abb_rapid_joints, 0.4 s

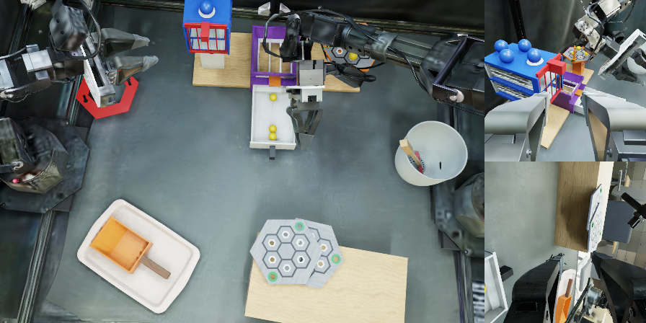R joints -31 35 -12 45 110 138, 62 -72 139, -87 -16 -47, -46 -7 88, 27. L joints 30 -55 61 9 8 -9, 151 214 270, 49 -83 -27, -86 -51 0, 29. Camera -225 24 916, 29 2 -96, 10 -99 1
T_ROB_R: MoveAbsJ [-31.2,34.7,-12.0,44.6,110.2,137.6], vmax, fine, tool0;
T_ROB_R: g_MoveTo 27.4;
T_ROB_L: MoveAbsJ [29.7,-54.8,61.4,8.6,8.1,-8.7], vmax, fine, tool0;
T_ROB_L: g_MoveTo 29.4;

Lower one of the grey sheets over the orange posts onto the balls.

T_ROB_R: MoveAbsJ [-26.1,38.6,-8.8,58.4,109.4,138.9], vmax, fine, tool0;
T_ROB_R: g_MoveTo 27.1;
T_ROB_L: g_MoveTo 29.9;
